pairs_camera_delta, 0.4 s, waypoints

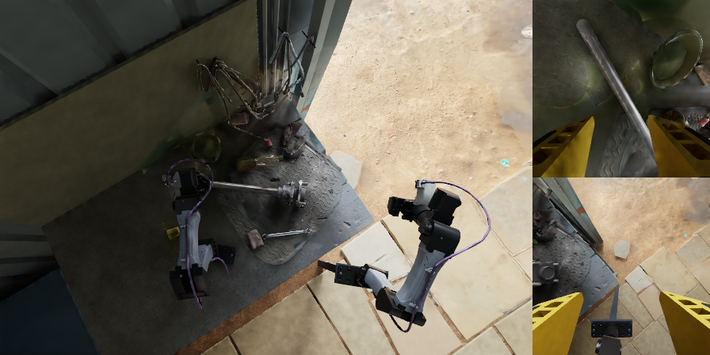R 468 84 1033, 8 -27 96, 99 13 -5, 93. L -274 35 1239, -14 -20 97, 56 -82 -9, 63. Camera 1340, 0 -21 -98

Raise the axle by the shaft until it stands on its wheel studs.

L: position x=-33 y=-9 z=+51 rotation rx=+2.7 ry=-0.4 rz=-30.1 grip=-8
